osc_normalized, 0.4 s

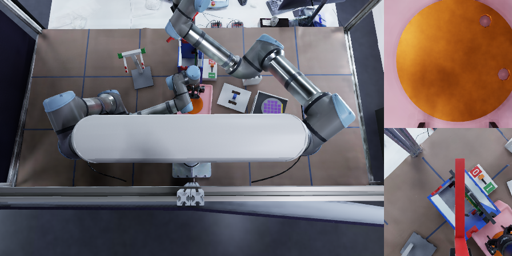R 648 33 535, -1 0 -100, -68 -73 1, 14. L 428 -22 112, 0 -1 -100, 10 100 -1, 74. Camera -141 -15 1607, 21 1 -98, -1 -100 -1

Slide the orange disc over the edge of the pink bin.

[0.000, 0.000, 0.000, 0.000, 0.000, 0.000, 1.00, -0.067, 0.000, -0.002, 0.006, 0.007, -0.034, -0.69]
